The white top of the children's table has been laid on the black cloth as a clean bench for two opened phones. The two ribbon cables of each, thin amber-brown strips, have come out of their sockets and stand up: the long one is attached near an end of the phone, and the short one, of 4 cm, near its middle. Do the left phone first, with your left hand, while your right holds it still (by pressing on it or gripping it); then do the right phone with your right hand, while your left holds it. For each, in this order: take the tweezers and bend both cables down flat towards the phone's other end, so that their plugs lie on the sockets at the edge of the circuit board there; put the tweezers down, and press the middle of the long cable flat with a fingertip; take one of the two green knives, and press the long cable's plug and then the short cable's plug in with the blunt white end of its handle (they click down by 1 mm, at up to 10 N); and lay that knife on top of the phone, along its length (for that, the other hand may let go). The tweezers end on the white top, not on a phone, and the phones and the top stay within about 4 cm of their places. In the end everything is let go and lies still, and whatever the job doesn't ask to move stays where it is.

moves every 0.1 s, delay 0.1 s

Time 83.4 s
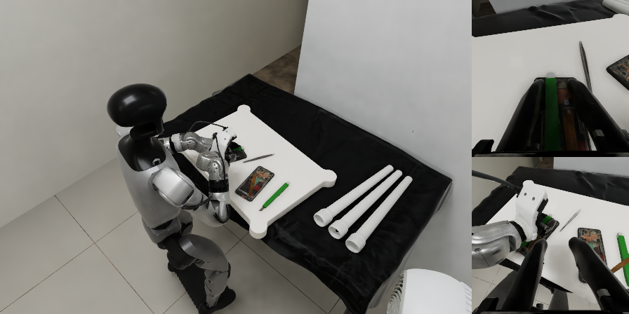C547 R493719454539559571588500452031e486716390 L505742483578552535541500409032e425718462

L501488502
R498501501 L502486503
L503485504
L503485504500499497490
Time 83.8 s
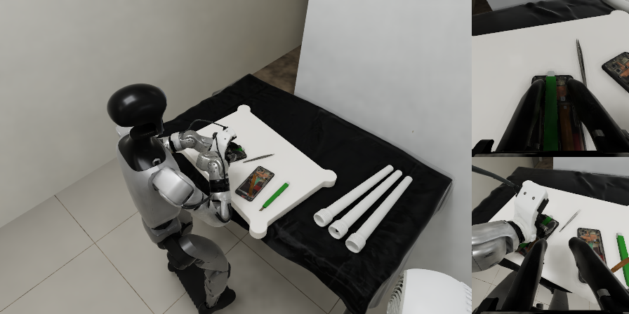C547 R493719454538558571588500453031e487715390 L504741482577554533540500408032e425718462

L503485505501499497490
Re506496496 L503485505501499497494
Re507495496 L503486506501498497500
L503487506501498497500
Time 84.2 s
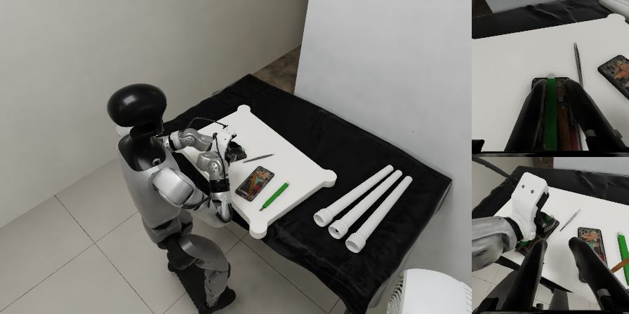C547 R493719454539559571588500452031e488715389 L505739482577554533539500408023e425718462

L503487506501498497500
L503488505
L503488505
L503489505
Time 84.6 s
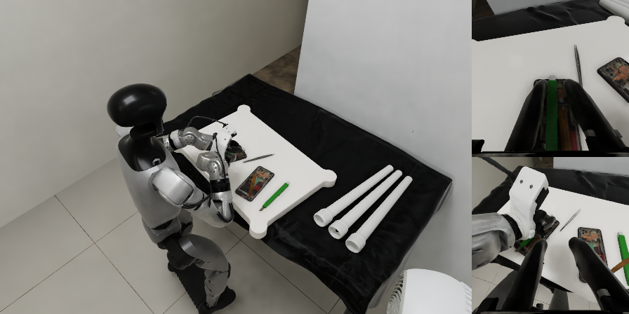C547 R493719454539559571588500452031e489714389 L505738482577554533540500408023e426718463

L503488505
L503488504
Re506496497 L503487504
Re506495497 L503487505
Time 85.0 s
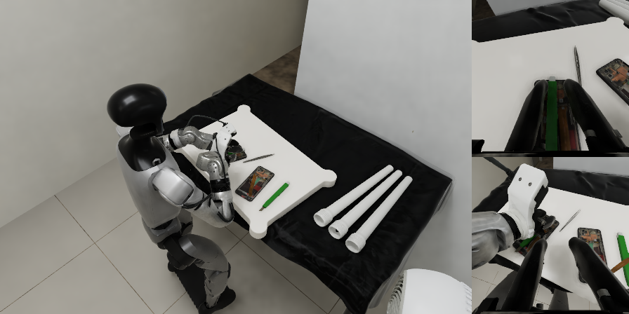C547 R493719454539559571588500452031e489714389 L505737482577554534540500408023e426718463

L503487504
L503488504
L503488504
L503489504
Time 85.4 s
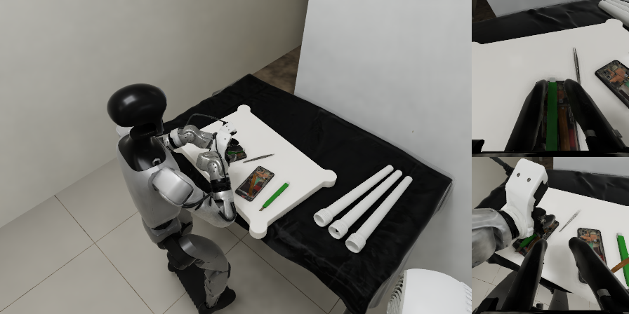C547 R493719454539558571588500452031e490713388 L505735482577554534540500408023e426718463

L503490504
L503491504
L503491504
L503491504
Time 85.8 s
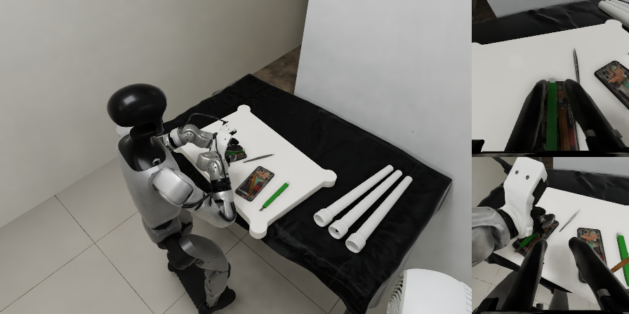C547 R493719454539559571588500452031e490713388 L505735482577554534540500408023e427717463

L502493503
L502495502
L501497502
L501499501
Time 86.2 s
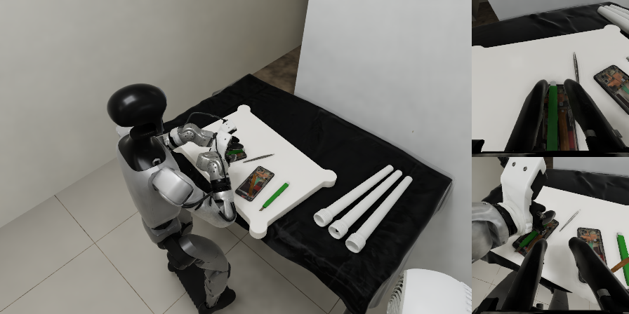C547 R493719454539559571588500452031e490713388 L505733483578552535541500409023e427717463

hold
hold
hold
R501501501 L498501500500503501500
R502502501 L496501500500505500500
